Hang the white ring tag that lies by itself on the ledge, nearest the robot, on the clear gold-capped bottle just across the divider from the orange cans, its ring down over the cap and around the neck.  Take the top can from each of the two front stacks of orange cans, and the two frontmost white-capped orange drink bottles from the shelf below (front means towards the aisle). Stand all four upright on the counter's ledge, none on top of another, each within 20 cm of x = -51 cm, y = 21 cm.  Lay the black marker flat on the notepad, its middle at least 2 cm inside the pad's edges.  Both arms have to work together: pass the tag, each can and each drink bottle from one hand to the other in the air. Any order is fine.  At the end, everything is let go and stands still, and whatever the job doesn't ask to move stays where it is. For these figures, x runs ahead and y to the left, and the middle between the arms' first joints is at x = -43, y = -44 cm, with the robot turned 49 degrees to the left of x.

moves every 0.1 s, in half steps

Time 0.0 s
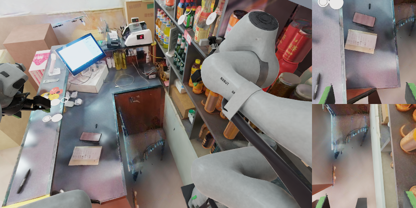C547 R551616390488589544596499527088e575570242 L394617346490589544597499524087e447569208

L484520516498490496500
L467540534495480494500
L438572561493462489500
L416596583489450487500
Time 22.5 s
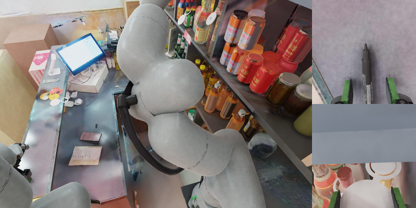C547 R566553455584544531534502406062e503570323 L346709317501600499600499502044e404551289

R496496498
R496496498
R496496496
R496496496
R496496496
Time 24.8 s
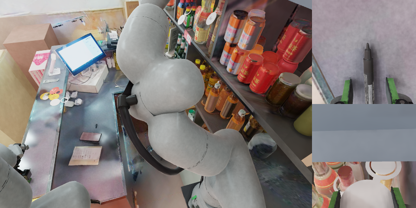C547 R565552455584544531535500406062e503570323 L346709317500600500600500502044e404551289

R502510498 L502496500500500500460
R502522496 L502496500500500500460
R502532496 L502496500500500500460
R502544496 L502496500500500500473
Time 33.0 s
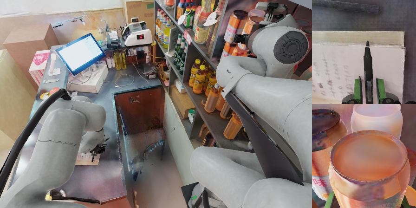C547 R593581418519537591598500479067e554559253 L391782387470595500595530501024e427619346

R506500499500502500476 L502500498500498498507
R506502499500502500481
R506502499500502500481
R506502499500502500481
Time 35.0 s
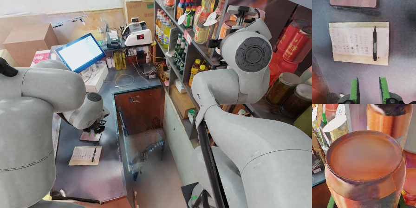C547 R566582408520539590598498479064e543575238 L403722391471596502596529502027e428568323

R378518466502492502490 L554298436
R364526472502488504490 L552298438
R347538478502482504490 L549298445498502498500
R339544482503480506490 L545298451
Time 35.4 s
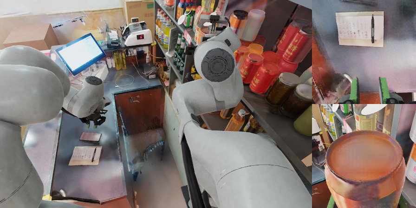C547 R545588407515539591599498485064e542578236 L411694387471596500596529502027e429552301

R338548489504478504490 L540300462498500496506
R339548497505478506490 L535300470500498496506
R338552505505478506490 L533302485499496494511
R338554511503478506490 L528302497499496492506
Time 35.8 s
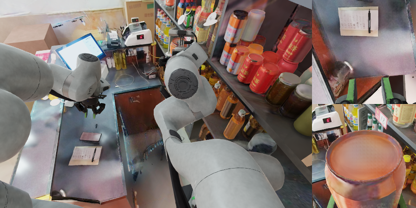C547 R519599405505538592600497495064e541577237 L418666384475597500597525504036e429545281

R335552515501476506490 L524302516499494490513
R335544519501478506490 L519304528501494490508
R337536523501478506490 L516308543501492488517
R338534529501480506490 L513312549499492488510
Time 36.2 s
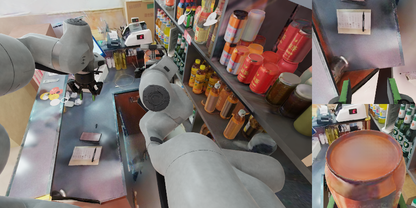C547 R493611406493539592600498509064e534572244 L422638388482598501598517508052e428543272

R354526529502484504490 L512314557499490486519
R370520529502486504490 L508314561499490486510
R402506526504490504490 L509318569498488484519
R428492522505492506490 L508322576496488484510
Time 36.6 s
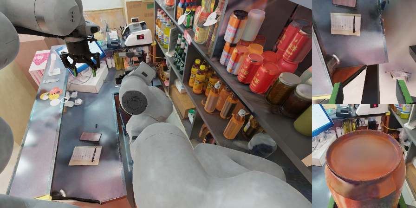C547 R472619408485540590598498517064e524569252 L426610396492600502599508513072e429544275

R464478518505496506490 L528340574494488484516
R487470513506500503490 L548356571495490486507
R501466510506502503490 L578394558495492492509
R507466509506502503490 L601426546496492496500
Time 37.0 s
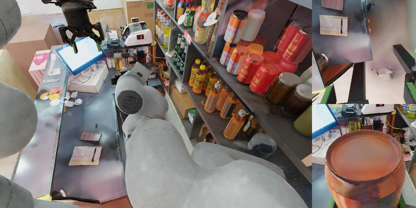C547 R468620409483541590598499519064e522568255 L435591404500600502599499515085e430546286

R507466509506502503490 L621458528496492500500
R507466509506502503490 L630478515496492502500
R507466509506502503490 L623488505496492502500
R507466509506502503490 L615492502496492502500
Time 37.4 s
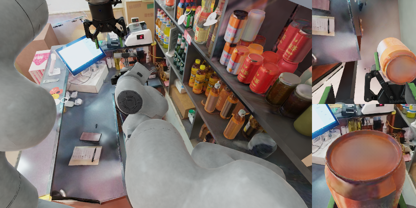C547 R468620409483540590598499519064e522568255 L457589407501600501599498515087e434548293

R507466509506502503490 L587502501496492502500
R509470507506502501490 L564510501496492502500
R509474507506502497490 L538520502496492504500
R508482503506500495490 L526524503498492504500
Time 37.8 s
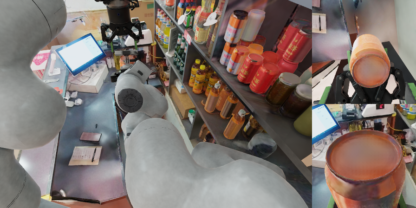C547 R468618410482539590598502518064e522568255 L469593407501600499599499515087e437549295

R508486501504500496490 L511514505500492504500
R508488501504500496490 L498504502502492504500
R508488501 L490496499502492504500
R508488501 L486492497502494504500
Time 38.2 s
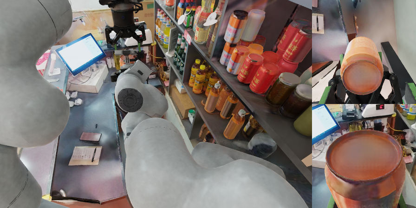C547 R468618410482539590598502518064e522568255 L472595408502600499599499516087e438550296

R508488501 L485492495500494504500
R508488501 L485492495500494504500
R508488501 L485492495500494504500
R508490499 L485492495500494504500
R506490499 L485492495500494504500
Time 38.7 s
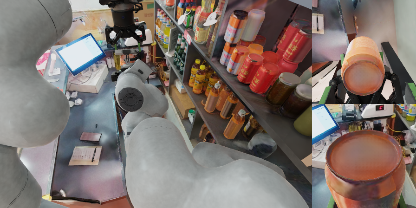C547 R469617410483539591598501518064e522568255 L472595408502600499599499516087e438550296

R504494498 L485492495500494504500
R504496498 L485492495500494504500
R504496496 L487492495
R504496496 L487492493
